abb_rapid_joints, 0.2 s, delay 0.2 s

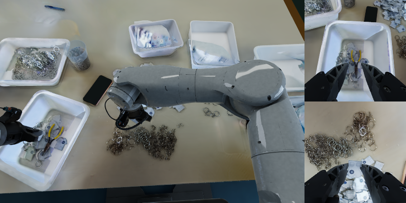R joints -2 -84 -18 -84 8 18 69, 375 71 74, 1 0 -100, 54 84 1, 35. L joints 111 52 -52 -114 -111 -3 -17, 320 425 124, 35 -13 -93, -33 -94 0, 33. Camera 95 17 799, 43 -2 -90, -5 -100 0
T_ROB_R: MoveAbsJ [-2.0,-84.2,-18.4,-84.0,7.6,18.2,68.5], vmax, fine, tool0;
T_ROB_R: g_MoveTo 35.5;
T_ROB_L: MoveAbsJ [111.4,52.3,-52.2,-114.5,-111.1,-2.6,-17.1], vmax, fine, tool0;
T_ROB_L: g_MoveTo 33.2;

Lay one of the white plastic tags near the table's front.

T_ROB_R: MoveAbsJ [-0.7,-81.4,-20.9,-86.8,8.1,19.5,66.7], vmax, fine, tool0;
T_ROB_R: g_MoveTo 25.3;
T_ROB_L: g_MoveTo 34.2;
